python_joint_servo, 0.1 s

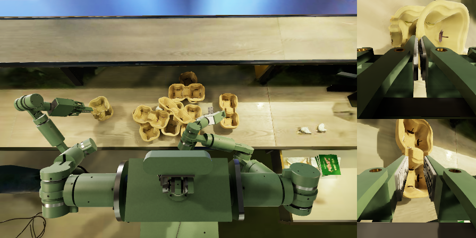R joints 131 -110 20 87 -12 -135 -132, 405 -227 153, 48 -48 -73, -2 -84 54, 20. L joints -115 -79 64 -108 -40 126 -29, 439 486 129, 27 -47 -84, 42 -72 55, 2. Camera -40 -5 1270, 35 0 -94, 0 -100 -1
right.servo_j([2.286, -1.928, 0.356, 1.515, -0.210, -2.364, -2.296])
right.gripper.move(0.020)
left.servo_j([-2.006, -1.386, 1.112, -1.885, -0.695, 2.206, -0.500])
left.gripper.move(0.002)

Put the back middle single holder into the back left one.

right.gripper.move(0.022)
left.servo_j([-1.977, -1.393, 1.115, -1.871, -0.683, 2.166, -0.476])
